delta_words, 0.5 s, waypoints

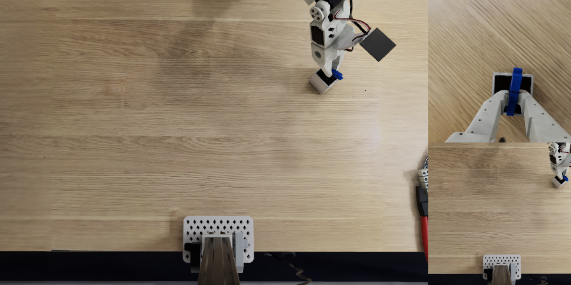R 220 582 250, 30 90 -31, -77 3 -64, 8. Camera 648, -1 98 18, 100 1 0

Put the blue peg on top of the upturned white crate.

R right 1 down 9 away 1 tipnear 2 tipright 2 close 8
